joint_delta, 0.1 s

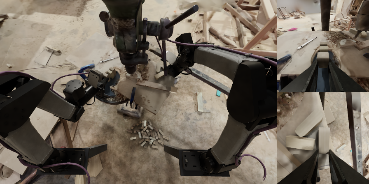R joints 12 124 86 -39 -6 -30, 437 -196 22, 19 15 -97, 67 -74 2, 24. L joints -16 119 24 74 14 5, 382 160 40, 81 -47 -35, -51 -86 -1, 22. Camera 96 -15 612, 35 0 -94, 1 -100 1

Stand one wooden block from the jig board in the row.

R501510511503497502499 L497533517520504499489
